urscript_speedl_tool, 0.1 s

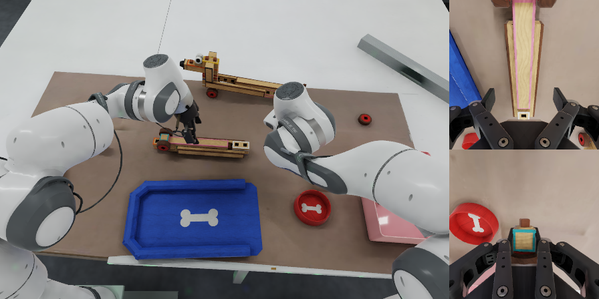R 259 855 476, 25 97 -3, -1 3 100, 32. L -80 856 576, 27 96 -2, 6 0 100, 87. Camera 975, 2 86 51, 100 -2 0

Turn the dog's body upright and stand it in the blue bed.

speedl(in_tool([-0.064, 0.040, 0.026, 0.01, -0.14, -0.06]), a=5) # right
rq_move(254) # right
speedl(in_tool([0.000, 0.000, 0.000, 0.00, 0.00, 0.00]), a=5) # left
rq_move(0) # left
